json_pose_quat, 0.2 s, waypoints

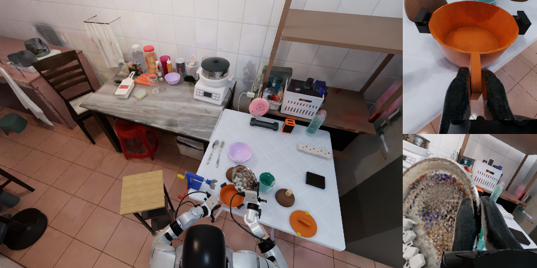R 334 -241 205, 96 -26 12, -28 -90 34, 8. L 283 -70 45, 47 -73 -49, -83 -56 3, 10. Camera -66 -7 1034, 65 4 -76, 4 -100 -2
{"right": {"position": [0.334, -0.241, 0.205], "rotation": [0.225, 0.663, 0.029, 0.713], "gripper": 0.008}, "left": {"position": [0.283, -0.070, 0.045], "rotation": [0.247, 0.765, -0.401, 0.438], "gripper": 0.010}}

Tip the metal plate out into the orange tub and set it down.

{"right": {"position": [0.315, -0.211, 0.213], "rotation": [0.287, 0.587, 0.080, 0.753], "gripper": 0.000}, "left": {"position": [0.284, -0.070, 0.045], "rotation": [0.247, 0.765, -0.402, 0.439], "gripper": 0.000}}
